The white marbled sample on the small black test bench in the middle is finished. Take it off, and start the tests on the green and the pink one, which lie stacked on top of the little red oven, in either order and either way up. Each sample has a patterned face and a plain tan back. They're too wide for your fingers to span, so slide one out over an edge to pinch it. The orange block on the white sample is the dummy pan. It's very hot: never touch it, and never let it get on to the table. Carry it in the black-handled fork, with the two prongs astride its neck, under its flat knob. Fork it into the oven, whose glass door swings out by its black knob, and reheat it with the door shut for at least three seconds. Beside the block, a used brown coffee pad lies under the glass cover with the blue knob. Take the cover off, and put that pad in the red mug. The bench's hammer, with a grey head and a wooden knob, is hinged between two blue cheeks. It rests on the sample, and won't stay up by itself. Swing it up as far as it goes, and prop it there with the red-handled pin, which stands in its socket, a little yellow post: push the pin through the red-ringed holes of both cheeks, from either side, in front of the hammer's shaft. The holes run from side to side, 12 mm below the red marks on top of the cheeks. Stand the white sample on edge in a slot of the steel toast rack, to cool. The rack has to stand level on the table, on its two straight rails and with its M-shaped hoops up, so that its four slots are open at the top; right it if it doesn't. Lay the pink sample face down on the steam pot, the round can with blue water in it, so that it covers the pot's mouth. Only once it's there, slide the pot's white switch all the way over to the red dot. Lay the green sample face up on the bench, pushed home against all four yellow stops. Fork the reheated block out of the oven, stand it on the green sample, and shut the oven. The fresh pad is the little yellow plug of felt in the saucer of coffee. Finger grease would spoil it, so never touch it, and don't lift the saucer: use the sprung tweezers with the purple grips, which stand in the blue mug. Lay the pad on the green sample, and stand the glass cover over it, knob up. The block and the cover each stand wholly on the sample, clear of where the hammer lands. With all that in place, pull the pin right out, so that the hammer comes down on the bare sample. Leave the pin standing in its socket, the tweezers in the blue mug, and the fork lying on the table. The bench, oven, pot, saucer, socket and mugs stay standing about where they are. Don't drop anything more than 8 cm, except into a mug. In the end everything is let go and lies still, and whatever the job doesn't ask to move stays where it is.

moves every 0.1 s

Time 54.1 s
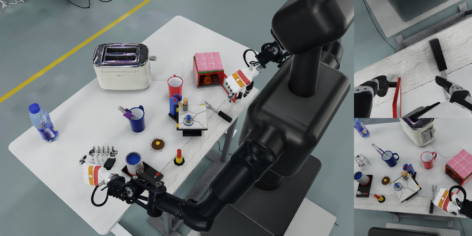C554 R573759468500599490408496461070e648668491 L428752389498541591400500498089e520723322

R519488517501519499514
R520491517500518498508
R520492517500518498500
R520493518500519498500
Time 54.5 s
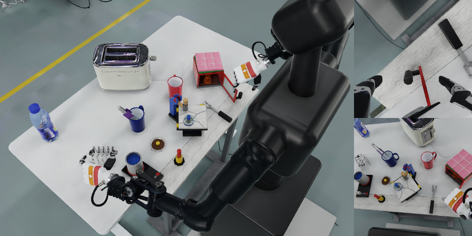C554 R580755475499600490401498487078e657661487 L428752389498541591400500498089e520723322

R520495516500518499500
R519500517500518499500
R519504516499519498500
R511518509500512499500
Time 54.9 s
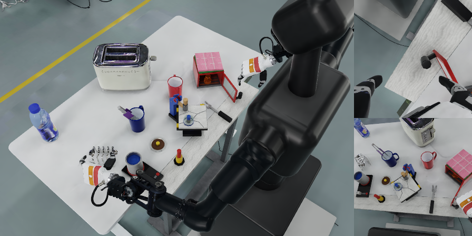C554 R587755483497600491401499513078e660659485 L428752389498541591400500498089e520723322

R503531501500504499500
R487523492501501498500
R473508487504500499500
R473499487503499501500
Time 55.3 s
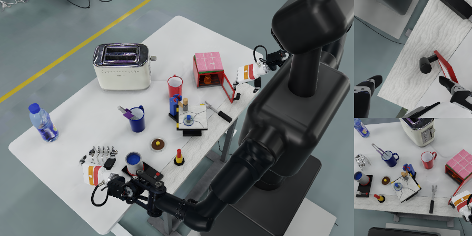C554 R581762480499600494401500516078e653668490 L428752389498541591400500498089e520723322

R472498491504499500500
R467499495506500499500
R470498494505499500500e483524505
R471499500505499500500e485523503
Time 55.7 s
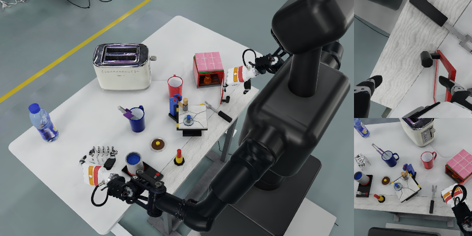C554 R570762479500600502401500515078e644676493 L428752389498541591400500498089e520723322

R470502506506500499500
R474500505505499500500
R476500509504500500500
R473501517506500499500
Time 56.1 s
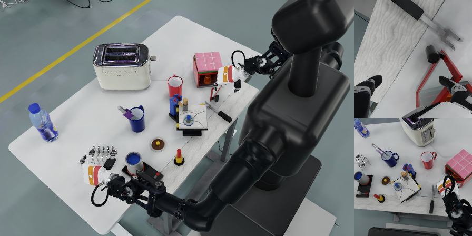C554 R559762483501599510401500515078e638684493 L428752389498541591400500498089e520723322

R476499514506500500500e487518498
R480498516505500500500e492516497
R485502518504501499500
R486501520505501499500
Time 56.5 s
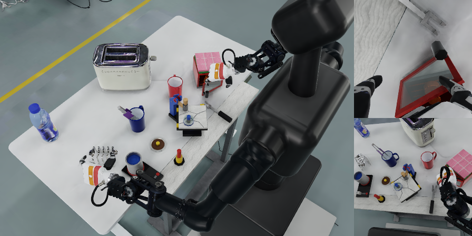C554 R551762490502598517401500515078e634689492 L428752389498541591400500498089e520723322

R490499512503500500500
R493498511503500500500e500508497
R494499512503500500500e501510496
R496502510502500499500
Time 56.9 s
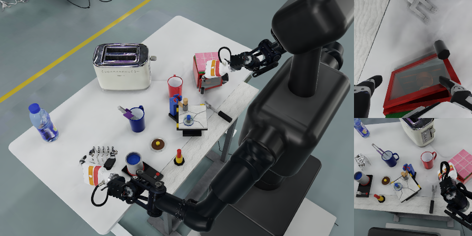C554 R548762495503598521401499515078e632691492 L428752389498541591400500498089e520723322

R498501508
R497499508502500500500
R497499508e502508497
R497500507e503510496
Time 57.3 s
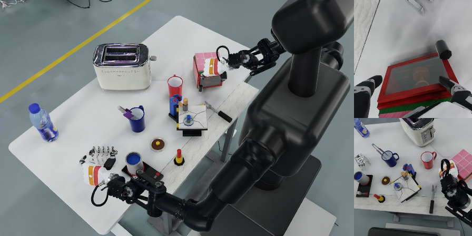C554 R546762498503597524401499515078e632692491 L428752389498541591400500498089e520723322

R500502507501501499500
R500501505
R500500502
hold
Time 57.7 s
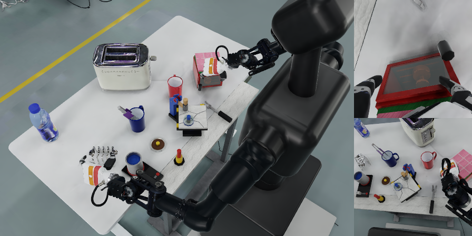C554 R547762500504597524401500515078e632693491 L428752389498541591400500498089e520723321

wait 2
R500487496 L512498506498507503500
R501475491 L523496512495514507500
R499481494 L527497513494517508500
R499494498e505507497 L526497512495516507500
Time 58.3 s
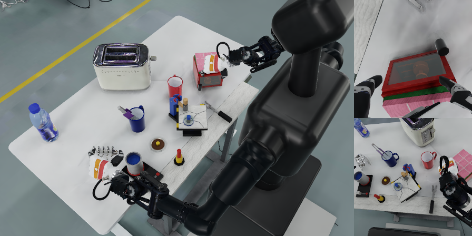C554 R546755498503597525401500515078e633692491 L437751394512547587402492517090e520722318

Re505511495 L526496512495516507491
R502503497 L527496513495516508491
R501502498 L526496512495516508488
L526496513494516508490
